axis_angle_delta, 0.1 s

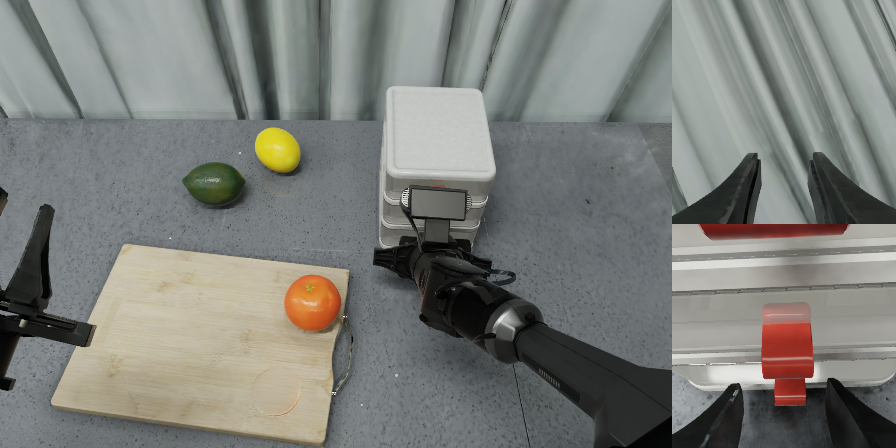R 458 -106 28, 74 -2 -67, -4 -100 -1, 39. L 246 233 348, 89 -22 40, -6 -92 -38, 23. Camera 2 4 653, 62 2 -78, 3 -100 0

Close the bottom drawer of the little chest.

right position: -1.5 0.0 0.0; rotation: -0.39 -0.61 -0.69 0.1; gripper: 4.2
left rotation: 0.55 0.45 0.71 0.1; gripper: 2.4
